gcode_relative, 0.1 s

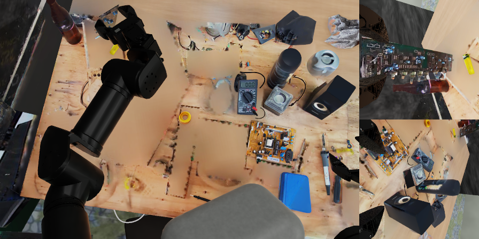R 266 -452 181, 76 28 -59, 35 -94 0, 92. L 742 153 287, 77 37 -51, -44 90 0, 60. Camera 154 49 1220, 25 -4 -97, -17 -98 0

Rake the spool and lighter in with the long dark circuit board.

T2 G91 G1 X-0.1 Y-1.6 Z-7.1 A0.0 B0.0 C0.0 S18.4
